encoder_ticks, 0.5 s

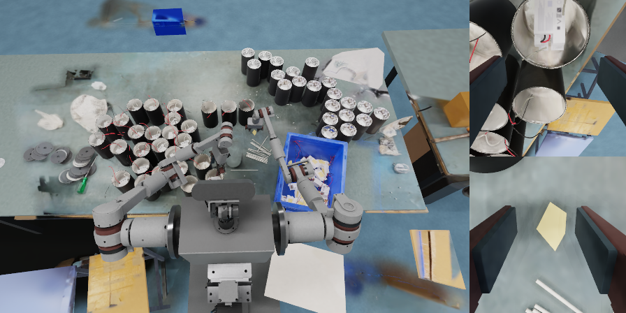R joints 150 -99 -101 -38 -1 78 20, 718 -158 35, 34 -3 -94, -9 -100 0, 42. L joints -135 -107 154 -98 -50 139 -26, 358 64 250, -9 22 -97, -93 -38 1, 64. Camera -192 -24 1414, 47 -1 -88, -3 -100 -1
3750,924,896,1619,2038,2940,2271,42,514,829,3803,928,1479,3624,1751,64

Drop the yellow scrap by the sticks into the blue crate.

3752,922,894,1654,2037,2904,2273,44,514,829,3803,928,1479,3624,1751,66
